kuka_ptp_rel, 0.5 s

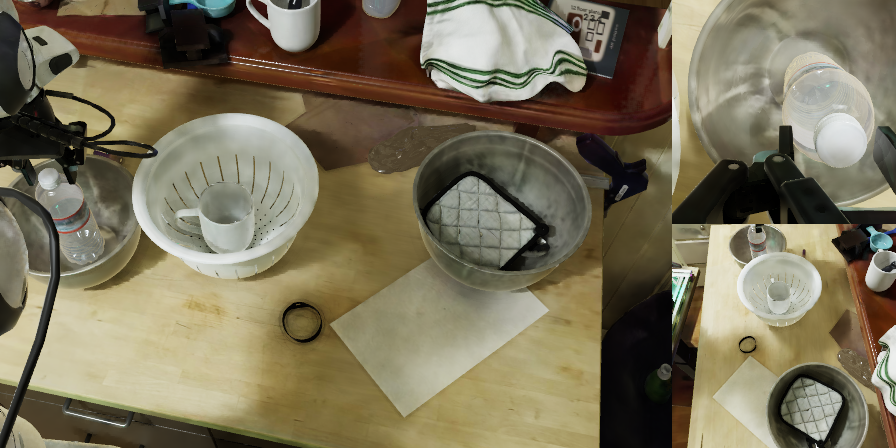R joints 16 -7 19 -135 2 127 10, 384 281 195, -3 -2 -100, -40 91 0, 52. Camera -53 -310 1025, 51 20 -84, 37 -93 0

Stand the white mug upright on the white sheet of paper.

PTP_REL {A1 -0.35, A2 -4.04, A3 -1.89, A4 3.11, A5 0.93, A6 -6.95, A7 -2.60}
